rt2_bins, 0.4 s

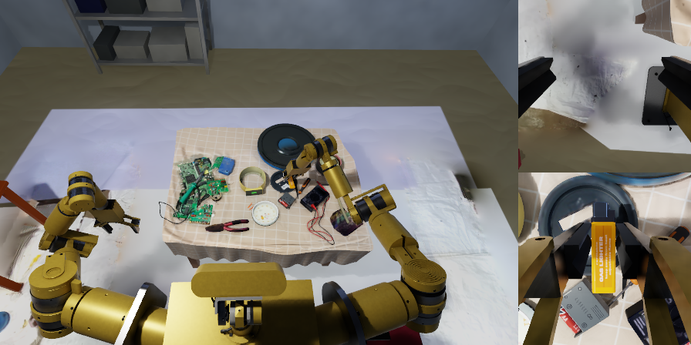R 646 -212 77, 34 6 -94, 15 -99 -1, 23. L 348 482 137, 0 0 -100, 0 -100 0, 91. Camera -143 -17 1248, 57 -3 -82, -2 -100 2

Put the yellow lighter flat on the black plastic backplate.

0 145 139 119 125 128 162 255 128 128 128 128 128 128 0
